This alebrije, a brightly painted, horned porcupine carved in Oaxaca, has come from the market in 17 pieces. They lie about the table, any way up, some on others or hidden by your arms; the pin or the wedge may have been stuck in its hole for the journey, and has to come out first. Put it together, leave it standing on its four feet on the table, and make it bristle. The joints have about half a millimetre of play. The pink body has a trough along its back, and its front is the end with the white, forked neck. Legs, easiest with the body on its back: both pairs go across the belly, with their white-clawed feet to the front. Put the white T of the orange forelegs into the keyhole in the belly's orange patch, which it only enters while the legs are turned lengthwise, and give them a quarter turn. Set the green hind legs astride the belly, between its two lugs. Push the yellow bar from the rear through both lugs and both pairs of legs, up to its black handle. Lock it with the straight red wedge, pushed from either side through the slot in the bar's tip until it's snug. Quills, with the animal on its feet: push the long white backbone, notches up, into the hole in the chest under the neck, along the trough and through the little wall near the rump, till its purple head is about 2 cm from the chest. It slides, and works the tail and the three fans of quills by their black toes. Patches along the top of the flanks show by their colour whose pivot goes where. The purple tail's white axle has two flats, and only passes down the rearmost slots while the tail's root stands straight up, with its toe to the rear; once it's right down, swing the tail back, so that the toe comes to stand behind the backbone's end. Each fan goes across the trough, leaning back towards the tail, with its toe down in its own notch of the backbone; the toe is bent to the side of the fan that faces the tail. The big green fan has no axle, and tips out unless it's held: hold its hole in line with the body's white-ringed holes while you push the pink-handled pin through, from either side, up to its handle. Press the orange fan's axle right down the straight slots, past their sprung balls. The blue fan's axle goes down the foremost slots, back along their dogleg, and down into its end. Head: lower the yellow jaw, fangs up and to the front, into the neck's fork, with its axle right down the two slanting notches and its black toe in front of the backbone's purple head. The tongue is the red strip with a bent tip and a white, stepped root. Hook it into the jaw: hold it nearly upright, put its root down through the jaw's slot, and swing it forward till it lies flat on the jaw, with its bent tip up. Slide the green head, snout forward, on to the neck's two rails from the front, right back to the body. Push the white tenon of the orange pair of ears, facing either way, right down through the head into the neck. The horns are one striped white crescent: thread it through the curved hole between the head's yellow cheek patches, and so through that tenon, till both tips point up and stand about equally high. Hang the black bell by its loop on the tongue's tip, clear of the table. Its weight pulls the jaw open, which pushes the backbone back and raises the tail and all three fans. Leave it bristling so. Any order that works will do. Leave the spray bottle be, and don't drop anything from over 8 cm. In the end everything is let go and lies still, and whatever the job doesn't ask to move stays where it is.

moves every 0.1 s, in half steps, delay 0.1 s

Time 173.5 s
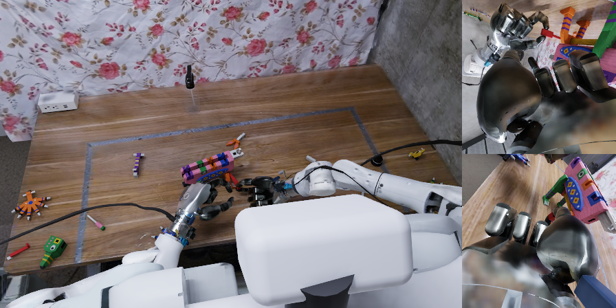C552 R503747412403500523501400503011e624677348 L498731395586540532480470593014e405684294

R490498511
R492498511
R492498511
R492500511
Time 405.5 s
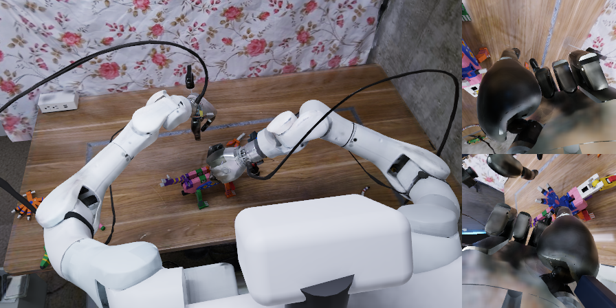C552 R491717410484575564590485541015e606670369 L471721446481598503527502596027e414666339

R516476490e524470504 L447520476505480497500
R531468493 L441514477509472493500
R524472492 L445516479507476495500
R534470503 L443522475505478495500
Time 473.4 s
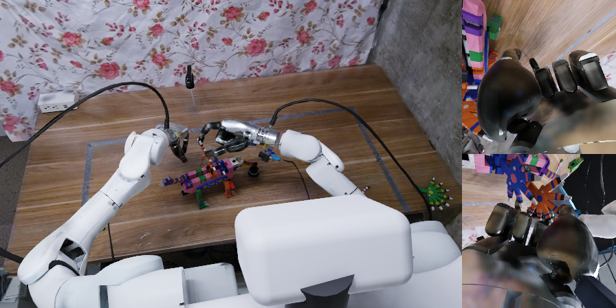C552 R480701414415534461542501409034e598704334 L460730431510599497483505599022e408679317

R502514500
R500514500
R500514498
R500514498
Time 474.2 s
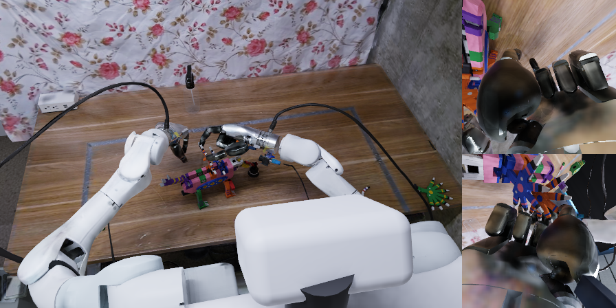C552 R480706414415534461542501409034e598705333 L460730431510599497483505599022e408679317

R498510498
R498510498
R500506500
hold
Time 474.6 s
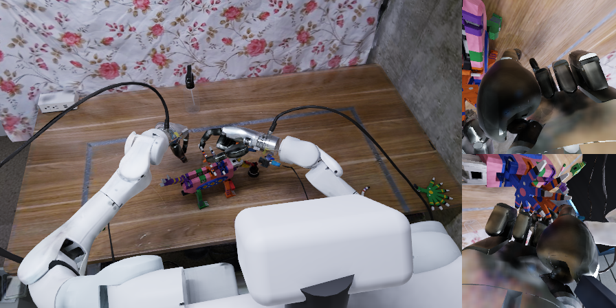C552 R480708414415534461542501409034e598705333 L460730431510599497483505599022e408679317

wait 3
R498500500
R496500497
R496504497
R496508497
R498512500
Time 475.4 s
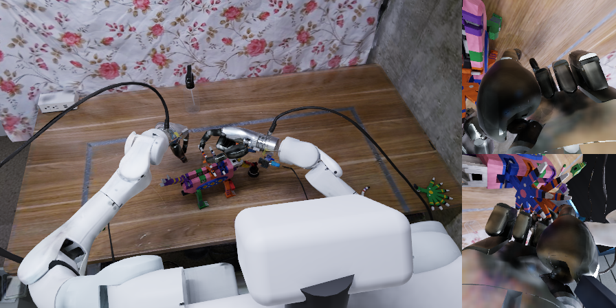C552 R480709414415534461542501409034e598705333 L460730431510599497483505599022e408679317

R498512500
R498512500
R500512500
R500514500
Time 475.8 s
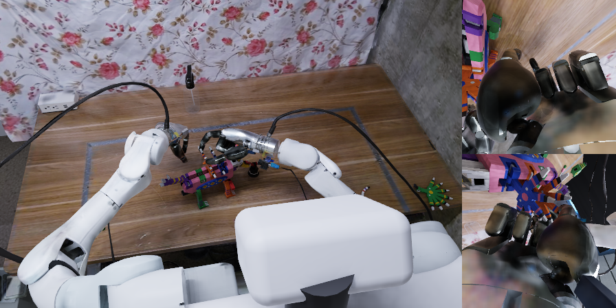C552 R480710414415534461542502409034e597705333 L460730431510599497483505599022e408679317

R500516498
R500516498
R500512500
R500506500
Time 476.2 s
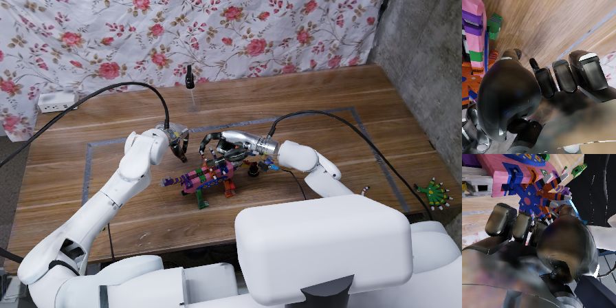C552 R480712414415534461542502409034e597705332 L460730431510599497483505599022e408679317

R500506500
R500506500
R500506500
R500506500
R500506500
R500506500
R500506500
R500502500
R498500500
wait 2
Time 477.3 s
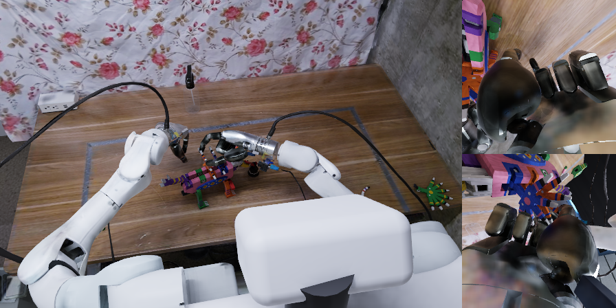C552 R480712414414534461542502409034e597705332 L460730431510599497483505599022e408679317

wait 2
R500500498500500500519
R500500498500500500519
R500500498500500502516
hold
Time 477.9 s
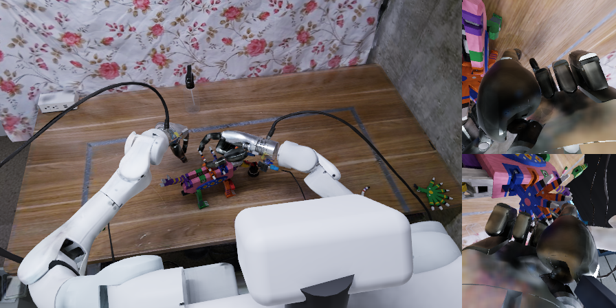C552 R480713414415534461542501409045e597705332 L460730431510599497483505599022e408679317

hold
R500496502
R500494502
hold
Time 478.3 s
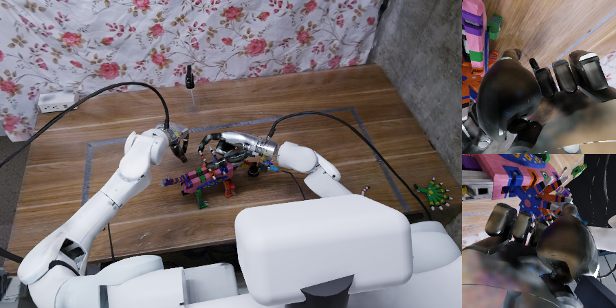C552 R480713413414534461542501409046e597705332 L460730431510599497483505599022e408679317

R500496500
R500496500
R500496500
R500496500
R500496500
R500496500
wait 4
L488504502499504504508
L475506506501508506508
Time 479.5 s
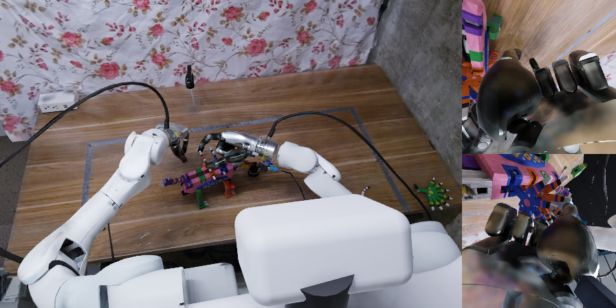C552 R479713413414533461542501409047e597705332 L460730431509599497484505599022e407679317

L449512504504516513500
L427516499505522517500
L440512497504512515500
L439510489504512515500
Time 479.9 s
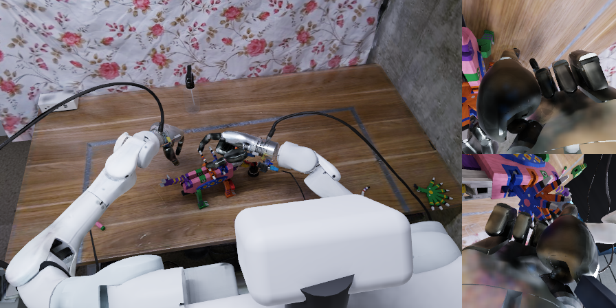C552 R479713413414533461542502409047e597705332 L452733431501600498496502600026e404675314

L439514478506520515500
L439518476504516515500
L436518472503514517500
L437518464503520517500
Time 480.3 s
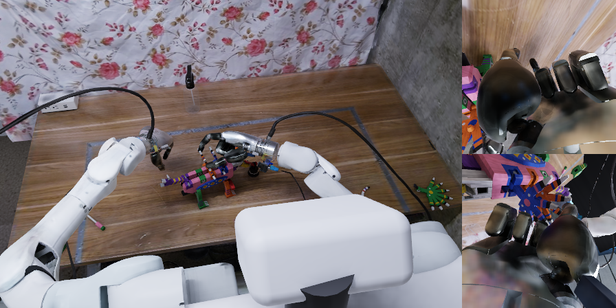C552 R480713413414533461542502409047e597705332 L442735428492600503508497600026e399670309

L439518464501516516500
L437518460503514517500e484478459
L441516452505518517500e485476453
L447524447502518514500
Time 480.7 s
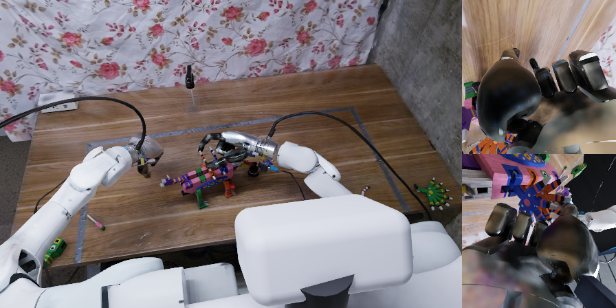C552 R480713413414533461542502409047e597705332 L432737422482598509521495598026e396664303

L448528441500518514500
L446522441502518514500
L444518441501516516500
L449518435501516516500e490450458
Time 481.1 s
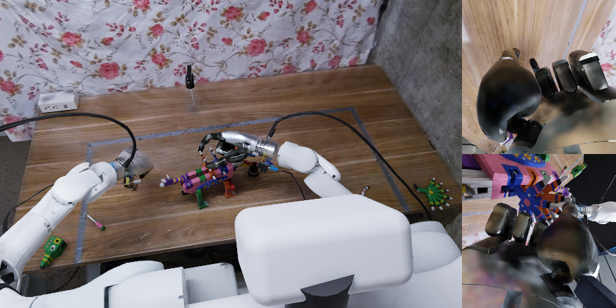C552 R480713413414533461542502409047e597705332 L423741412475596515534494594026e393657295

L452518432501518516500e498474447
L455528426500516514500
L459544411496516512500
L459548399496518514500
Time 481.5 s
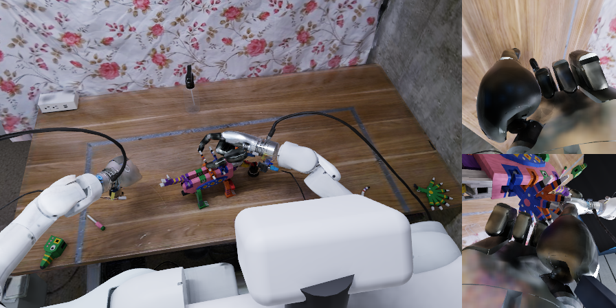C552 R480713413414533461542502409047e597705332 L414740405467592523545493589026e393652286

L459544397498518514500e514536411
L464544395496516512500e519558404
L472544405493506503500
L489524440498504502500
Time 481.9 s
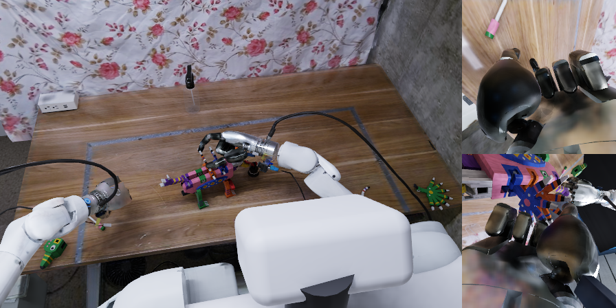C552 R480713413414533461542502409047e597705332 L407745390461588528555498583026e395656274

L491508464502504502500
L494508471500504502500e513526468
L495508477e512528476
L498498490502502498500
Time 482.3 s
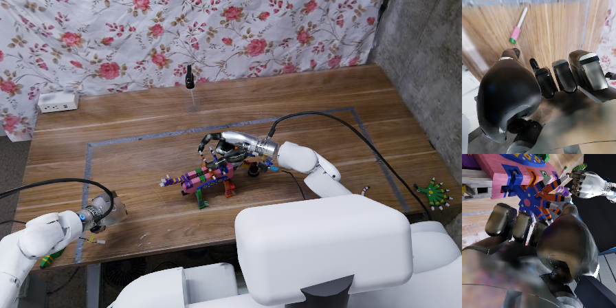C552 R480713413414533461542502409047e597705332 L404748381460587528558500581026e397660266

L495492493
L496498487502502502500
L499504484
L499504484500502502500
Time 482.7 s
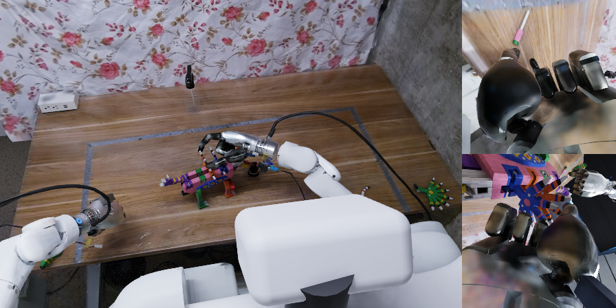C552 R480713413414533461542502409047e597705332 L403747380460587530559499581026e398661263

L498502490
L501500494
hold
hold
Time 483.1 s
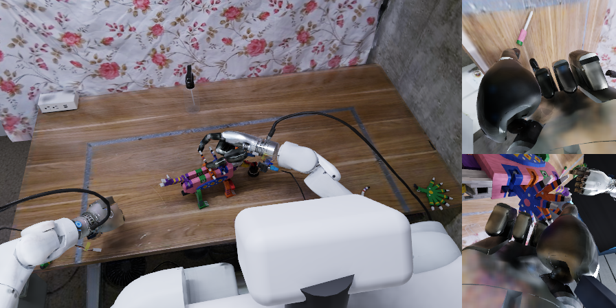C552 R480713413414533461542502409047e597705332 L403748378460586530560500580026e399661261

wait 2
R506498503
R513494506
R528486514500498498500
R540480518503498496500
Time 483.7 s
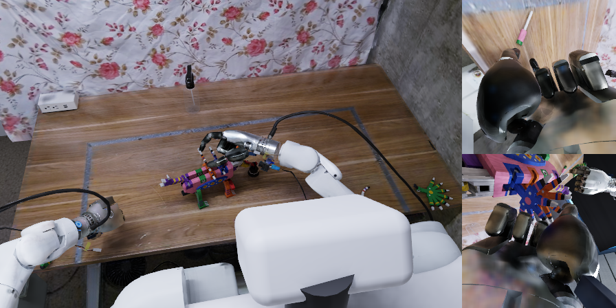C552 R481712414414533460542501409047e598705333 L403747378460586530560500580026e399661261

R529466519512492490500
R513458508517488484500
R492454501521482481474
R481464493524480477474
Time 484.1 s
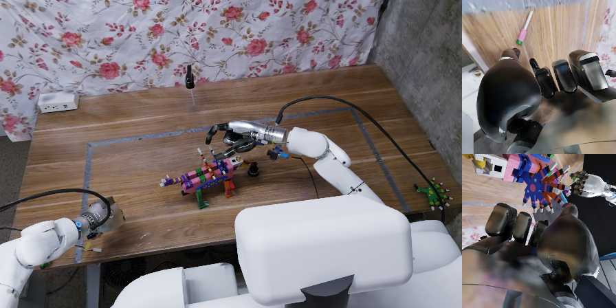C552 R486705416420543458548505413040e601701338 L403747378460586530560500580026e399661261

R475470492524478475492
R473474490524478475500
R473480492526478476500
R473486490526478476500
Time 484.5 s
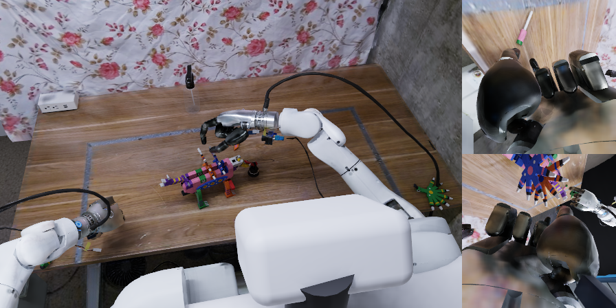C552 R481700414435562456562509422021e599695350 L403747378460586530560500580026e399661261

R473492490524478475500
R473494490524478475500
R473498490524478475500
R473502490524476475500
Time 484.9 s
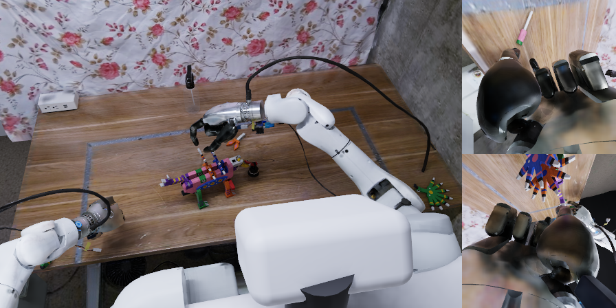C552 R477699413454579460574510434021e595687360 L403747378460586530560500580026e399661261

R472508487524476473500
R473512490526478474500
R474516488524478475500
R474520488524478475500
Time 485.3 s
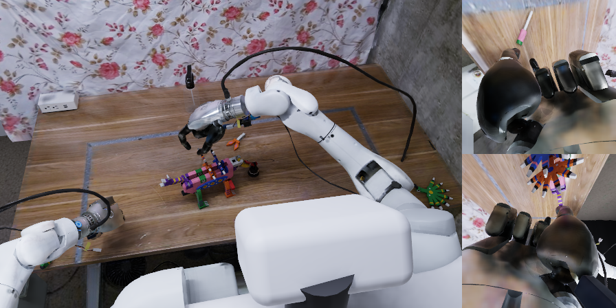C552 R472700411474592469585506448021e588680368 L403747378460586530560500580026e399661261

R473526490524478475500
R475530490524478475500
R485522494515486484500
R489520494510490487500
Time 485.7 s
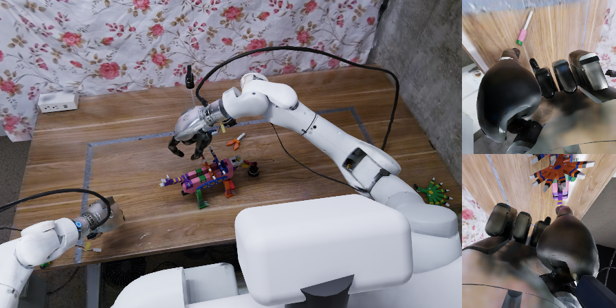C552 R467705409492598482592500461021e581674374 L403747378460586530560500580026e399661261

R492522497510492487500e488478512
R491522493510492489500e488478512
R492518497509492491500
R494516499507494493500
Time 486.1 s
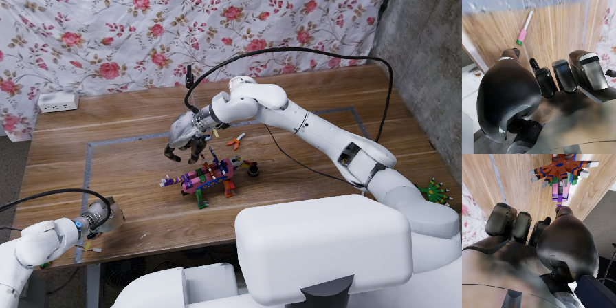C552 R465708408500599488594496467021e578670376 L403747378460586530560500580026e399661261

R494514497505496493500
R494516497505496493500
R496516497505494493500
R498512500505496495500
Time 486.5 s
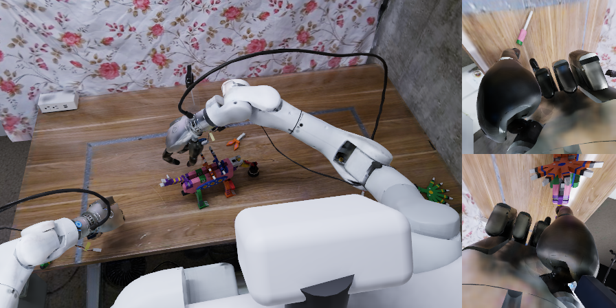C552 R464711407505600492595493470021e576669376 L403747378460586530560500580026e399661261

R500506502
hold
hold
hold
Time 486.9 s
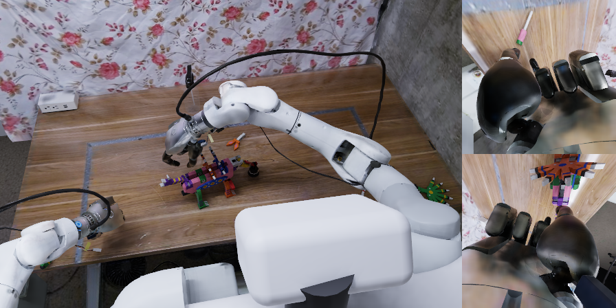C552 R464712407507600494595492471021e575669376 L403747378460586530560500580026e399661262

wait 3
L493508505
L489516508500502498500
L477528517
L475530520502502500500
L477526519
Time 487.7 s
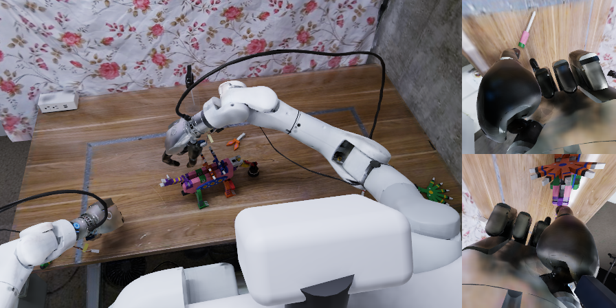C552 R464712407507600494595492471021e575669377 L401752379461587531561499579026e398662264

L481520517e503522517
L483516516e506526513
L491510517
L494504513
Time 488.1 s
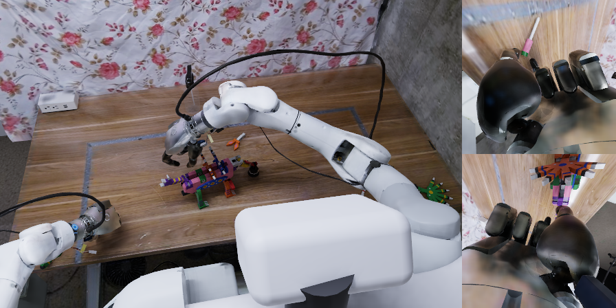C552 R464712407507600494595492471021e575669377 L398757381461587531562500579026e398665268

L493506509
L491510509
L493508507
L495502507e506516501
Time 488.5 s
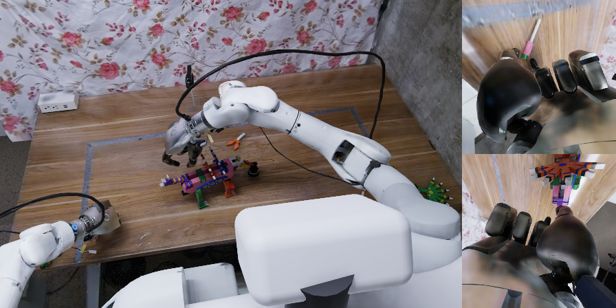C552 R464712407507600494595492471021e575669377 L397759382461587531561499579026e398666269

L495500507e506518501
L499500506502500500490
L497502506502500500490
L500506502500500500478
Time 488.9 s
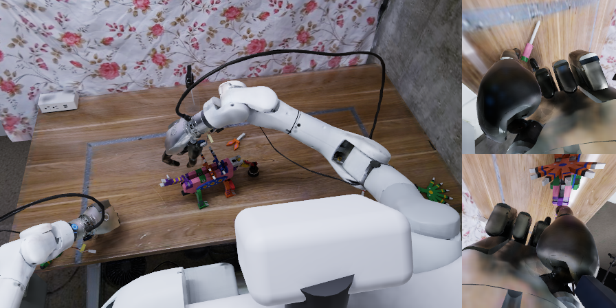C552 R464712407507600494595492471021e575669377 L397759383461586532562499579022e399668269

L498504502500500500483
L497502504500500500493
L498502502500498500493
L498502502500498500493
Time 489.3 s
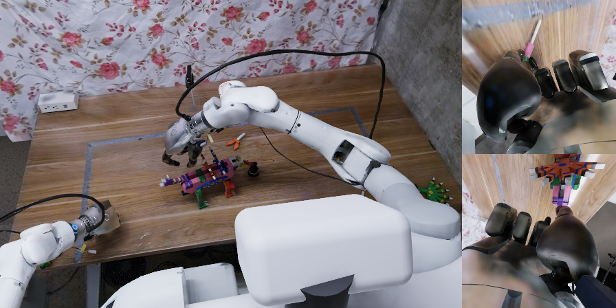C552 R464712407507600494595492471021e575669377 L397760383461586532562499579010e399668269

hold
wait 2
L498494500
L500486498
L518472487500504500493
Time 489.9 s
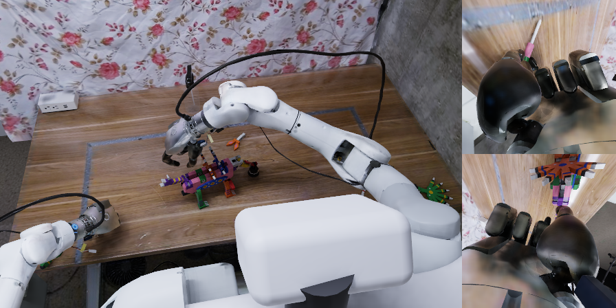C552 R464712407507600494595492471021e575669377 L397759383461586531561499579010e399668269

L536462475
L554470466500508498493
L567484460500510498493
L569490458500508498493
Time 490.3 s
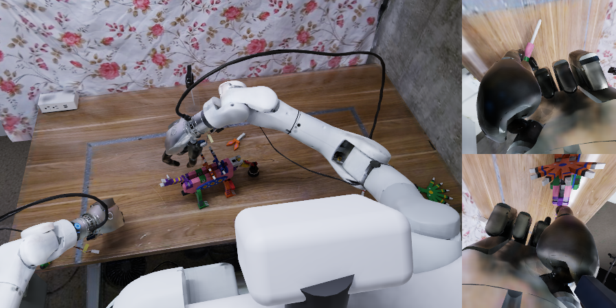C552 R464712407507600494595492471021e575669377 L404752380462586534564498577010e400666263

L571488462500508498493
L572486469500510498493
L573486471500510498493
L547492481500506498493
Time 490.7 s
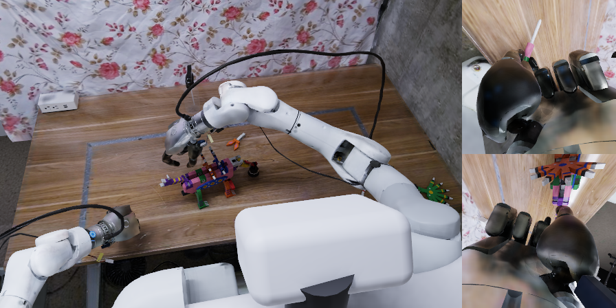C552 R464712407507600494595492471021e575669377 L417749374465586537568497573010e402666257

L547490485500508498493
L559484485500508498493
L573482483502510498493
L551488488500508498493
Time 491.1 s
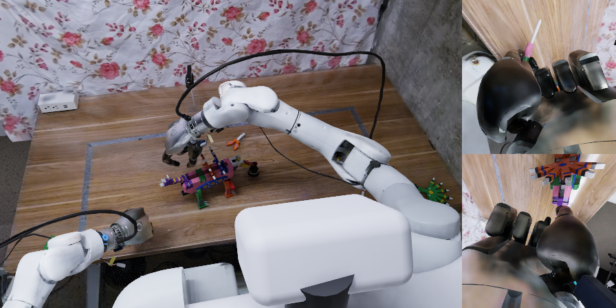C552 R464712407507600494595492471021e575669377 L428747371468586539572496569010e403666254

L550488492500508498493
L562486493502508500493
L578482492502512498493
L554486494500508498493
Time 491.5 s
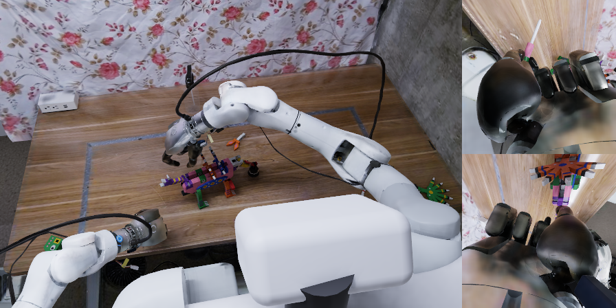C552 R464712407507600494595492471021e575669377 L439744369470586541576495565010e403666253

L550486502500508498493
L562482506502510498493
L578478506504512499493
L552482506504508499493
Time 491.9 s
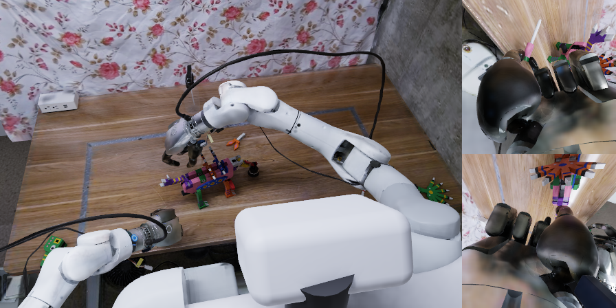C552 R464712407507600494595492471021e575669377 L451742368474586543579494561010e403666255

L551482510502510498493
L560480515502510498493e481494544
L574474520504512499493
L548482516504510501493
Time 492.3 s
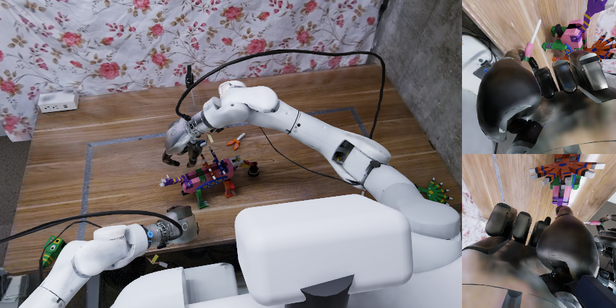C552 R464712407507600494595492471021e575669377 L462739370478587545582492557010e401666261

L548482520504510501493
L557478527502510498493
L568472531504512499493e496526562
L540476528506508501493e506534537
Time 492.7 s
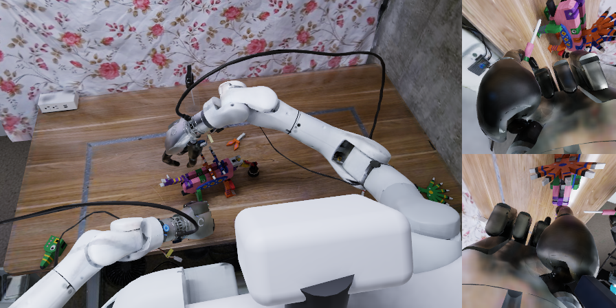C552 R464712407507600494595492471021e575669377 L473737372481587546585491551010e398667270

L545474537506508499493
L546476542504508499493
L546476542504508499493
L534474542506506499493
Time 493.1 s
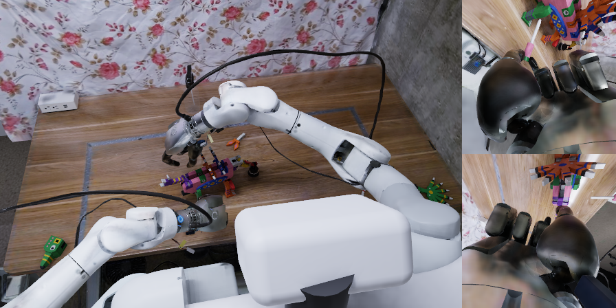C552 R464712407507600494595492471021e575669377 L482735377484586548588490547010e400673279

L522482538504504499493
L513490534
L507492531502502498493
L507494523
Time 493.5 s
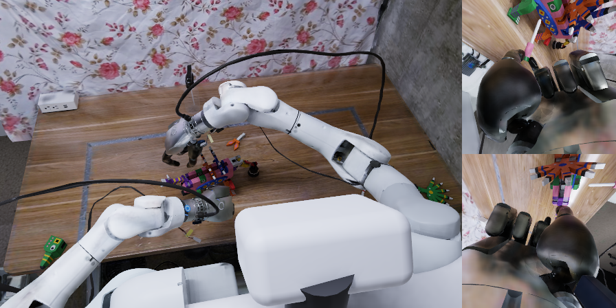C552 R464712407507600494595492471021e575669377 L486733383486586549589489544010e401678286

L503496521
L503498517
L500498516
L496500516
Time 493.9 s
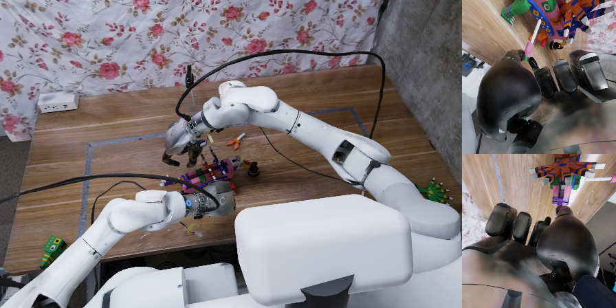C552 R464712407507600494595492471021e575669377 L487733386487586550589488544010e402680289

L496500514
L499500508
hold
hold
